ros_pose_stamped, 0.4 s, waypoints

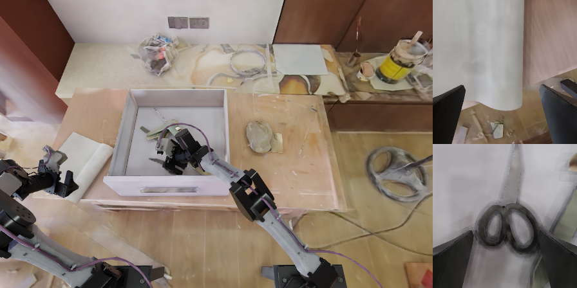R 435 183 51, 10 77 -63, 99 -15 -3, 75. L 335 583 102, 53 -24 -81, -39 -92 1, 86. Camera 63 0 977, 45 -1 -89, 0 -100 1
right_pose: {position: {x: 0.4349, y: 0.1830, z: 0.0511}, orientation: {x: -0.690, y: -0.582, z: -0.317, w: 0.292}}
right_gripper: {position: 0.0753}
left_pose: {position: {x: 0.3352, y: 0.5834, z: 0.1018}, orientation: {x: 0.933, y: -0.189, z: 0.299, w: 0.068}}
left_gripper: {position: 0.0864}

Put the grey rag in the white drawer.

right_pose: {position: {x: 0.4858, y: 0.1048, z: 0.1758}, orientation: {x: -0.751, y: -0.497, z: -0.362, w: 0.241}}
right_gripper: {position: 0.0756}
left_pose: {position: {x: 0.3353, y: 0.5834, z: 0.1020}, orientation: {x: 0.933, y: -0.190, z: 0.299, w: 0.067}}
left_gripper: {position: 0.0866}
